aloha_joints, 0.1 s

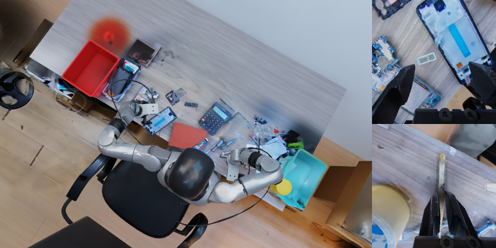R joints -94 -54 127 -24 -38 -26 37, 139 -151 15, -16 -8 -98, -41 91 -1, 8. L joints 48 80 26 -12 -27 15 -53, 143 302 40, 21 -31 -93, -81 -58 1, 76. Camera 40 35 1218, 13 8 -99, 52 -86 0
[0.843, 1.400, 0.457, -0.218, -0.466, 0.258, -0.917, 0.93, -1.634, -0.936, 2.218, -0.413, -0.660, -0.459, 0.648, 0.10]

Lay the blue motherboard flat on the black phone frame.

[0.713, 1.512, 0.332, -0.098, -0.437, 0.158, -0.969, 0.93, -1.675, -0.966, 2.212, -0.451, -0.634, -0.479, 0.665, 0.01]
